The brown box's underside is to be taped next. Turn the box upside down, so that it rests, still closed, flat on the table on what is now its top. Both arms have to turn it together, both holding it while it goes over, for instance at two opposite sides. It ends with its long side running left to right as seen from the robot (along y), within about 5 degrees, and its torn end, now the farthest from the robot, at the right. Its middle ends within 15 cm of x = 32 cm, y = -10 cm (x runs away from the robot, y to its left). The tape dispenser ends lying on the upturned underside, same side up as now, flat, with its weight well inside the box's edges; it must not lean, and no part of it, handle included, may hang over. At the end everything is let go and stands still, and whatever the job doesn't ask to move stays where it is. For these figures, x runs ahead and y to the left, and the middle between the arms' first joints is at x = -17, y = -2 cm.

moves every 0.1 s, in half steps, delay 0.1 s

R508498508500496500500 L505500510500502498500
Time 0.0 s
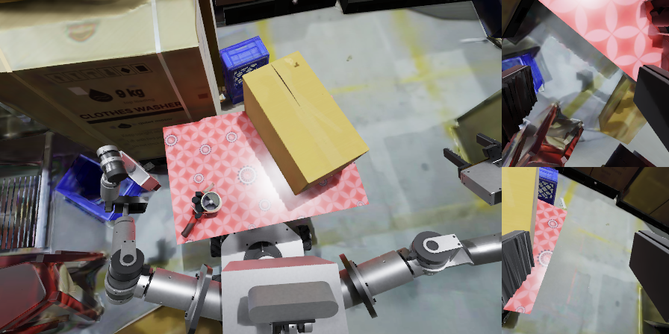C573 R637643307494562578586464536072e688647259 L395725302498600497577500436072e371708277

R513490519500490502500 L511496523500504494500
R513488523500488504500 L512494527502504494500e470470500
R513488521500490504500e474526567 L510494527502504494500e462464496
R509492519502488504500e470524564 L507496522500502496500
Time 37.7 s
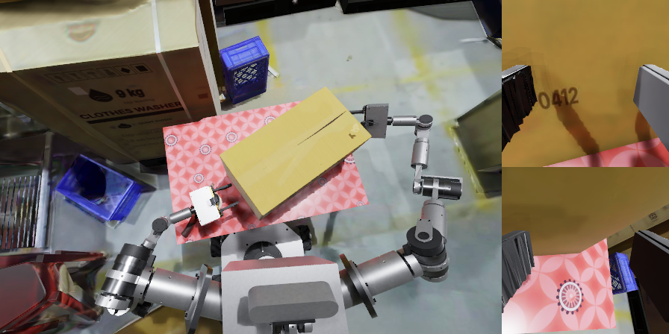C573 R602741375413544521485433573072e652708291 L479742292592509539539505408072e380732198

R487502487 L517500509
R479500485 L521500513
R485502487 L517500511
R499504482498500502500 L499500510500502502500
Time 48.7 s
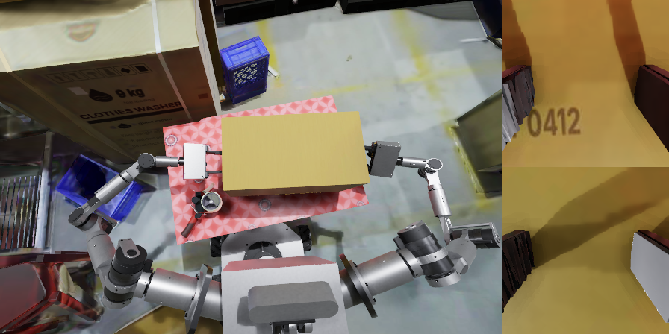C573 R601734331406525521503571429071e676713245 L468735324593535508496490599072e353698264

R498514500490498501500 L504512498488500499500
R498510500492500502500 L504510500490500497500
R498504498 L504504500
R496504500 L504502500
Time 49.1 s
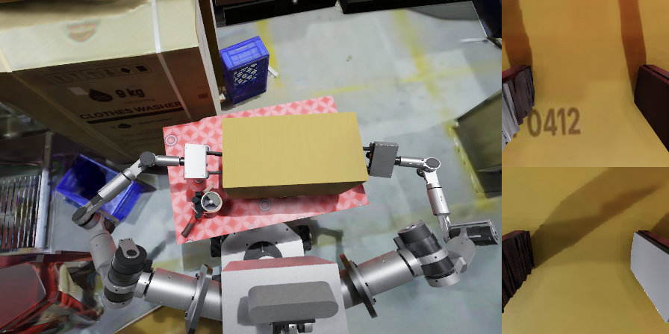C573 R601737331406527519503566425071e675713246 L468738324593535505496496600072e354699265

R498508500 L502506498
R498508498 L502508498
R496506498498500500500 L502506498498500500500
R498506500 L504504500
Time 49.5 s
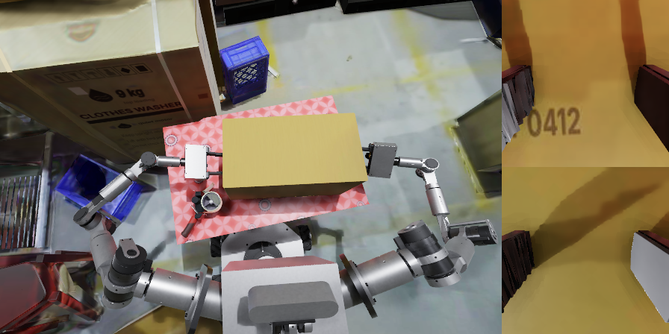C573 R601739331406527519503566425071e675713246 L468740324593535505496497600072e355700265

R498504500 L504504500
R498504498 L502504498498500498500
R498504498498498502500 L502504498
R498502500 L504502500
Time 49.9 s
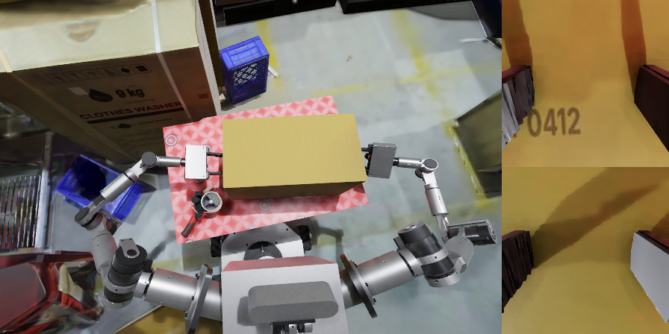C573 R601740331406527519503565424071e675714246 L469741324593535505496497600072e355701265

R498502500 L504502498496500500500
R496502498 L502502498
R496502498 L502502500
R498504498 L502504500
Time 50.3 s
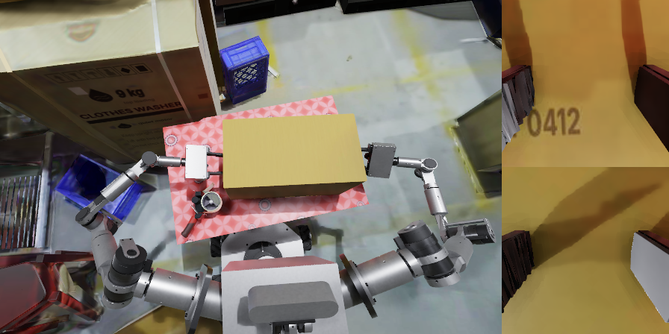C573 R601741331405527519503566425071e674714247 L469741324594535505496497600072e356702265

R498504498 L502502498
R498504498 L504502498
R498504500496500500500 L504504498
R498504500 L502504498
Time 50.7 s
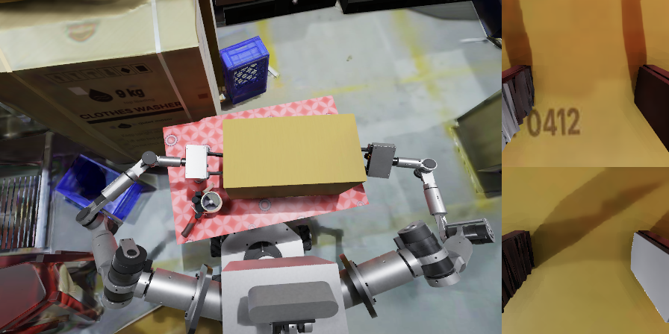C573 R601741331405526519503566425071e674714247 L469741324594534505496498600072e356702265

R498504498 L504506498496500500500
R498504498 L504506498
R496504498 L504504500
L504502500
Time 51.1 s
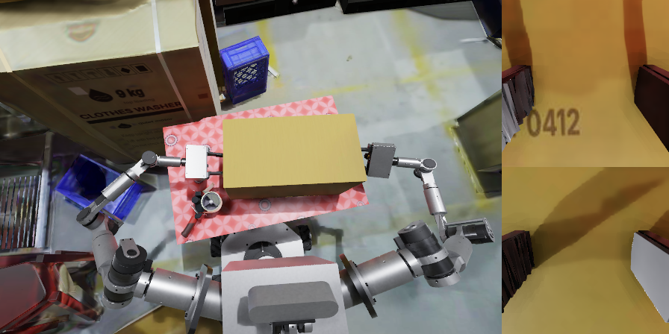C573 R601741331405526519502565424071e674714247 L469741324594534505496499600072e356702265

L504502498
L504502498
L504504498
L506504498
L506502500
L504502500
L504504498
L506502498
L504502498
L504502498
L506502498
R510500499 L494500498502508502500
R520498499 L482498495504516504500
R514500499 L488498499504512502500
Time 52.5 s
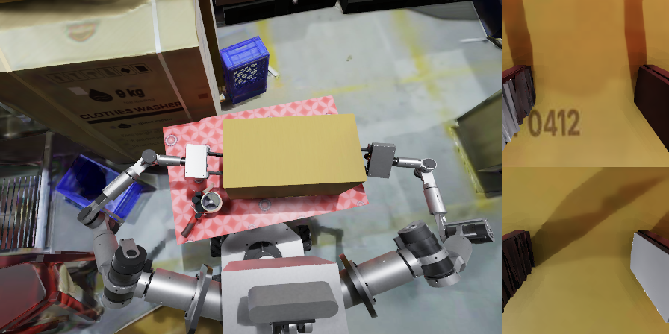C573 R602741331405525518503564423071e674714247 L468742324594535501499499600072e357702266

R518494501 L488496499504512502500
R524490501 L480496495504516504500
R526488502 L478496497506516506500
R522490501 L482496499506514504500
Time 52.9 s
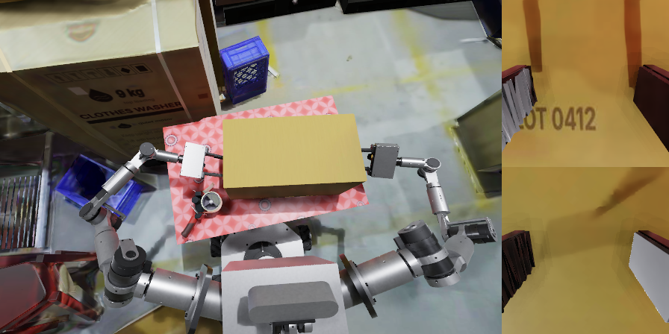C573 R606740330405526517504564423071e675713248 L464741321592538489513496599072e359700270

R518488501 L484496495506516504500
R518482501 L482496493506516506500
R520480501 L482496493506518504500
R518484501 L484498493506516504500
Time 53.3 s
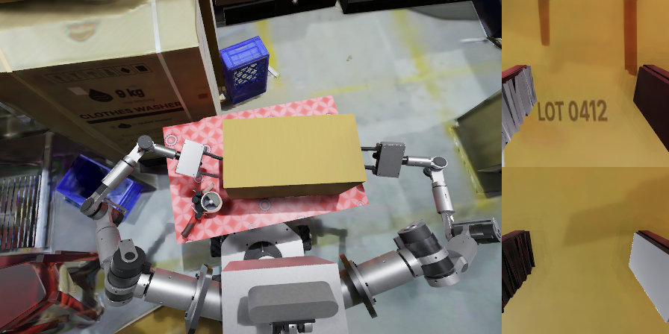C573 R610737331405526517504564423071e677710248 L460741320588542479526492596072e360698274

R514480501 L484498493506514504500
R512476501 L485498489506516504500
R512474501 L483500489506518506500
R510478501 L487498491506516504500
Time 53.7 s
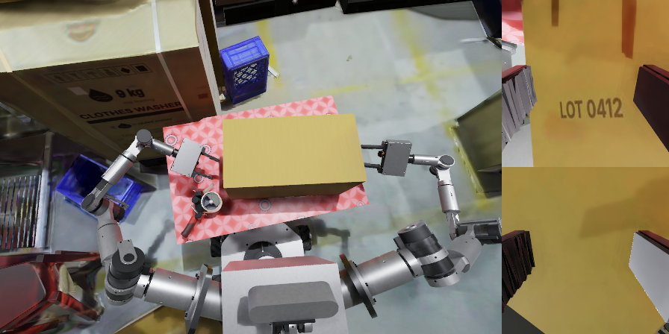C573 R613733331405526517504564423071e679708248 L457741318584546472536490593072e362696276

R508482500 L487498489506518504500
R506480500 L481500483508522506500
R504482500 L485498487508520506500
R502490500 L485500483508522506500
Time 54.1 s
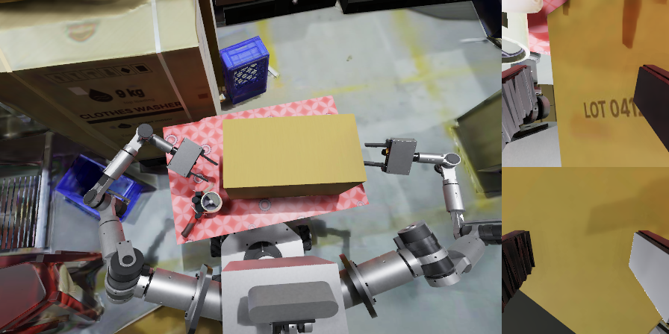C573 R614729331405526517504564423071e680706248 L453741315577551462550488586072e365694280

L483500481508524506500
L487500485506520506500
L487500483508520506500
L485500479508524506500
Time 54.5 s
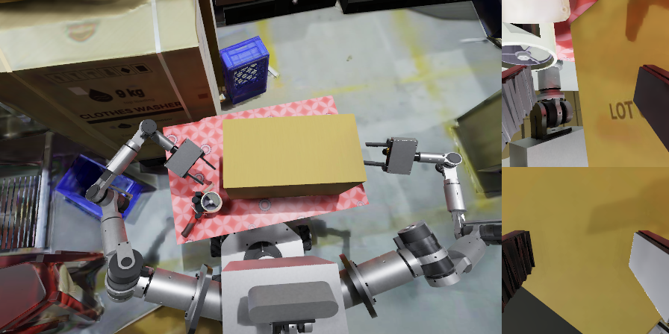C573 R614728331405526517504564423071e680705248 L449741311567557453564487575072e368692284

L487500483506520506500
L489500481508522506500
L487502477510526507500
L491500483508520504500
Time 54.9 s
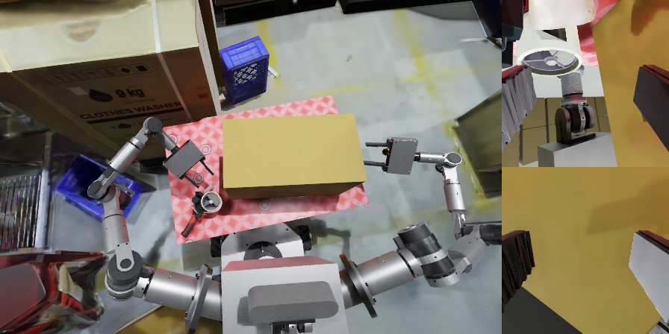C573 R614728331405526517504564423071e680705248 L446742306555563445577486562072e370690286

L491500483506520506500
L487502477508526508500
L491500483508520504500
L489500481508520506500
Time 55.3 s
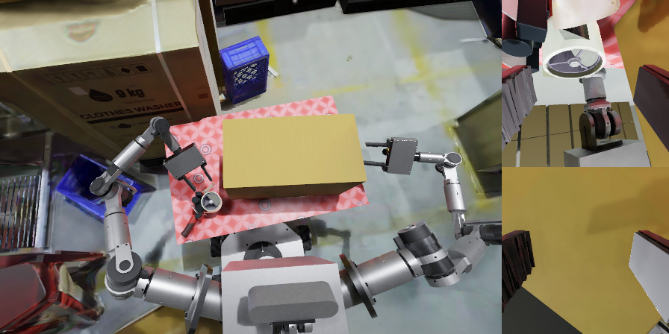C573 R614728331405526517504564423071e680705248 L444742302542569441587487548072e373688289

L487502477508526508500
L491500483506520504500e514504507
L493500484508520504500e512506505
L489500477510528509500
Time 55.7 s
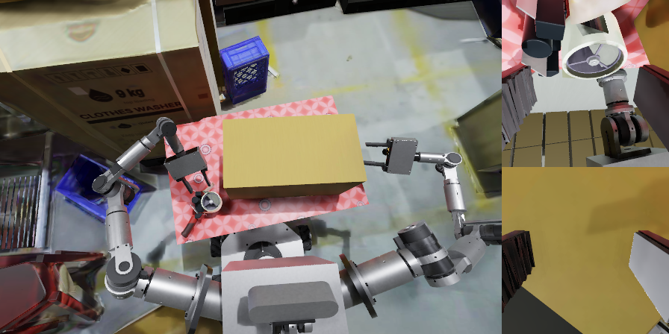C573 R614728331405526517504564423071e680705248 L441742297527574439595490530072e375687290

L493500484506520506500
L493500486506520504500
L487500479510526507500
L491500485508518506500
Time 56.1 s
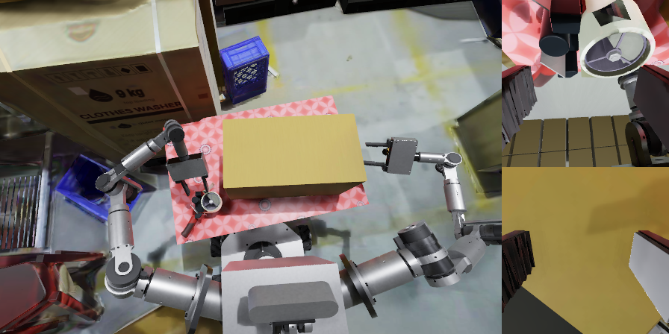C573 R614728331405526517504564423071e680705248 L439742293514578439599493514072e377687292

L489500485508520506500
L487500479510528509500
L493498486506520506500
L493498488506518504500
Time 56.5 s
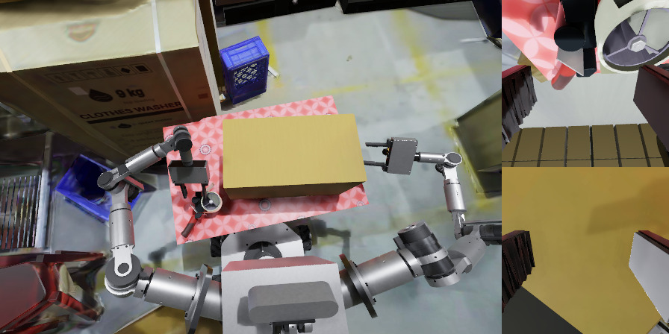C573 R614728331405526517504564423071e680705248 L436742289499582443600498497072e379686293

L487500483508522506500
L489500483506520506500
L491500485506518504500
L491500487506518504500
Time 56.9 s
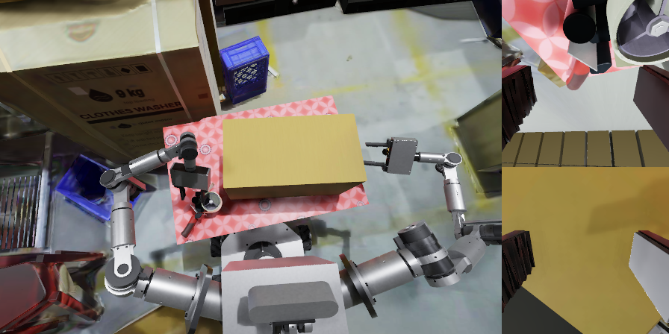C573 R614728331405526517504564423071e680705248 L434742286488584448598503482072e381686294

L491498487506516504500
L493498490506514504500
L494500494504510504500
L496500494502508502500
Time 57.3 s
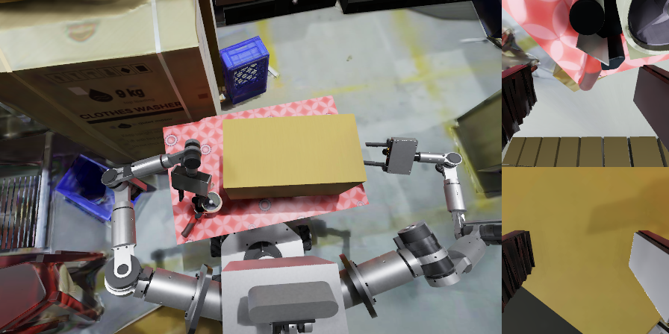C573 R614728331405526517504564423071e680705248 L432742284479586453596507471072e383685295

L494500492502508502500
L494500494504508502500
L494500494504508502500
L494500494502508502500
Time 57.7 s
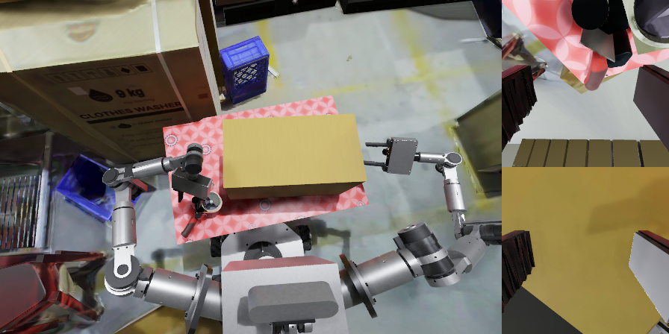C573 R614728331405526517504564423071e680705248 L431742282475586456593509465072e383685295

L496500496502508502500
L496500496502506502500
L496498496502506502500
L496498496e506510498
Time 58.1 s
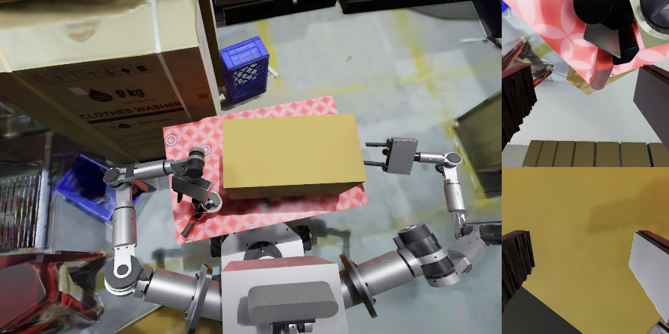C573 R614728331405526517504564423071e680705248 L430742281471586459591512460072e384686295

L498500496502504502500e506512498
L500500496502504500500
L498500496502504500500
L496500496502504502500
